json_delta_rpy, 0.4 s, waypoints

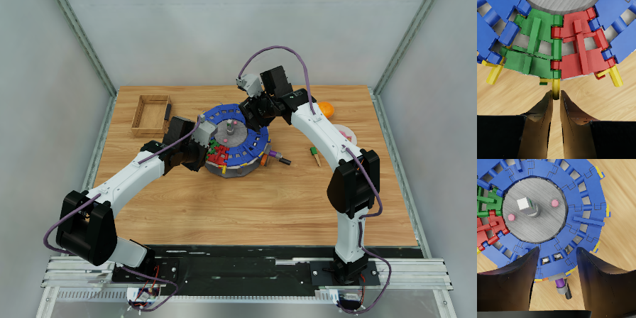R 439 -27 192, 44 55 -71, 78 -63 0, 50. L 325 143 117, 50 -37 -78, -58 -81 2, 9. Camera -142 -3 941, 50 2 -86, 2 -100 -2

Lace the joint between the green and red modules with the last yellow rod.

{"right": {"position": {"x": -0.2, "y": 0.0, "z": -0.1}, "rotation": {"roll": 0.1, "pitch": 0.0, "yaw": 0.3}, "grip": 0.57}, "left": {"position": {"x": 0.8, "y": -0.5, "z": 0.1}, "rotation": {"roll": -0.7, "pitch": -0.3, "yaw": 0.0}, "grip": 0.28}}
